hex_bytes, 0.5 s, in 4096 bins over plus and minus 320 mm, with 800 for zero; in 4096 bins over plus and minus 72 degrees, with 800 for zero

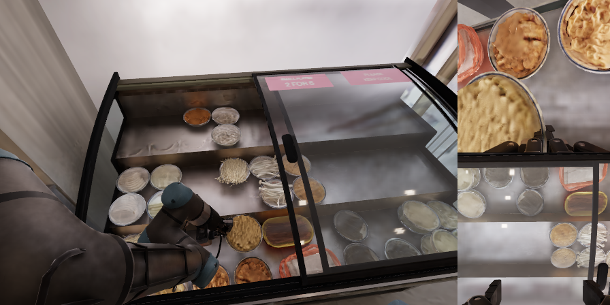R 492 307 298, -4 88 47, -99 1 -10, 87. L -10 795 327, 44 90 2, -90 44 -3, 6. Camera 923, 0 74 68, 100 0 0

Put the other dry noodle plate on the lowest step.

8008008008008008000007CF89A932800800800FEE
